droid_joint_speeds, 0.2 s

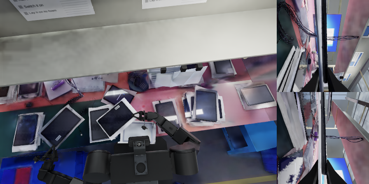R joints -11 25 47 -93 66 -8 -39, 312 31 145, 14 99 -1, -2 1 100, 11. L joints -28 -21 70 79 123 -1 -80, 129 589 200, 98 -22 -1, 1 1 100, 12. Camera 65 -3 1262, 37 -2 -93, -8 -100 -1

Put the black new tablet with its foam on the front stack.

[-0.54, -0.60, 0.26, 0.82, 0.00, -0.10, -0.55, 1.00, 0.00, 0.00, 0.00, 0.00, 0.00, 0.00, 0.00, 1.00]
